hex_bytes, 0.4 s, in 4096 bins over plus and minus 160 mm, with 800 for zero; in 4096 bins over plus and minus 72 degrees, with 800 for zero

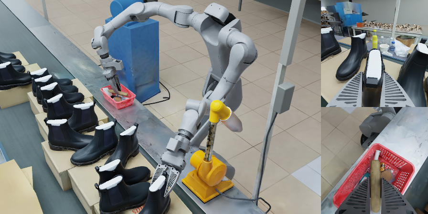R -274 1219 1968, 27 96 -10, -32 -1 -95, 29. L -5 1075 983, -42 47 -77, -88 0 48, 54. Camera 1312, 0 56 83, 100 0 0

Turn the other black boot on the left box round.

80280F8197F88047FBA158C28016B98027FF7FDE52
